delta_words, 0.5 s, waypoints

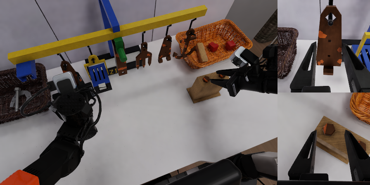R 261 496 313, -57 64 52, 68 1 74, 40. L -204 445 280, -38 17 91, 92 1 38, 37. Camera 655, 0 89 46, 100 0 0

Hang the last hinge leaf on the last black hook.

R right 0 open 1 L right 1 down 2 tipaway 1 close 3
